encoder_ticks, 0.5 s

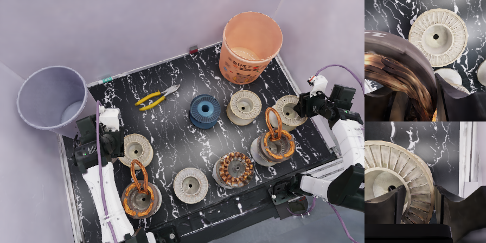R joints -34 79 53 -28 -23 -26, 304 -449 123, 68 0 -74, 0 -100 0, 38. L joints 2 99 104 -73 10 20, 359 303 225, 39 -16 -90, -35 -94 2, 34. Camera 122 145 1045, 29 -11 -95, -33 -94 0
1662,2943,2647,1734,1792,1754,38,2072,3173,3229,1219,2163,2278,34

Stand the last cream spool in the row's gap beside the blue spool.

1663,2944,2644,1741,1783,1762,0,2072,3173,3229,1219,2163,2278,0
